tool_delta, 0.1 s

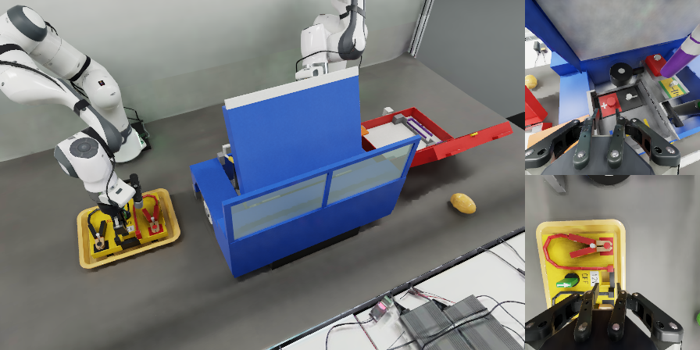R -454 959 703, 0 100 0, 37 0 -93, 37. L 200 815 1026, 10 81 -57, -99 0 -17, 34. Camera 1077, 0 71 70, 100 0 0

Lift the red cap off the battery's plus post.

R500500500500500500501 L503504512500499499501
